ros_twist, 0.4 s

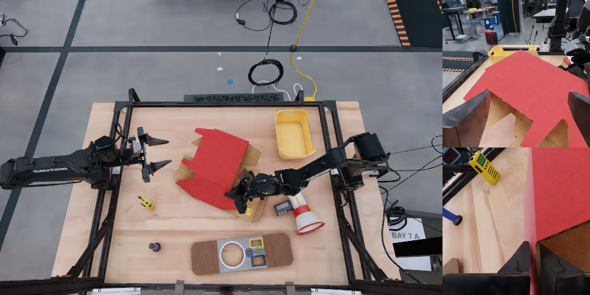R -58 -10 76, 0 87 -49, 78 -31 -55, 3. L 54 197 208, 21 -96 -16, -98 -20 -7, 64. Camera -299 -2 1032, 41 2 -91, 0 -100 -2

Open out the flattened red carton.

right_twist: {linear: {x: -0.007, y: -0.020, z: 0.013}, angular: {x: -0.25, y: -0.60, z: 0.12}}
right_gripper: {position: 0.000}
left_twist: {linear: {x: -0.026, y: -0.105, z: 0.059}, angular: {x: 0.58, y: 0.05, z: -0.34}}
left_gripper: {position: 0.034}
